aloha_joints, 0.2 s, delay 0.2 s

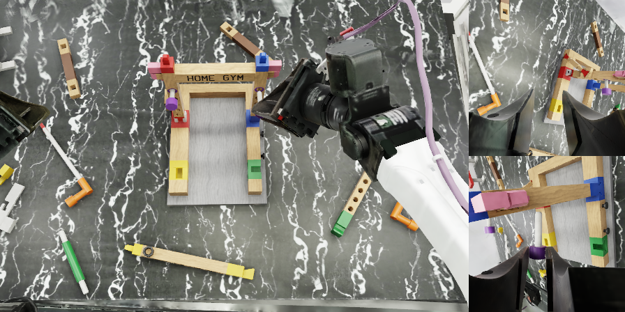R joints 22 91 70 -22 -17 52, 368 -76 193, 55 53 -65, -15 -70 -70, 18. L joints 5 60 55 -30 9 -40, 318 279 238, 82 -9 -57, 33 -74 59, 29. Camera 61 -27 803, 34 0 -94, 4 -100 2
[0.086, 1.048, 0.961, -0.521, 0.166, -0.702, 0.32, 0.390, 1.587, 1.216, -0.377, -0.296, 0.899, 0.20]

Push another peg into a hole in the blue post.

[0.086, 1.048, 0.961, -0.521, 0.166, -0.702, 0.32, 0.383, 1.610, 1.225, -0.350, -0.297, 0.888, 0.04]
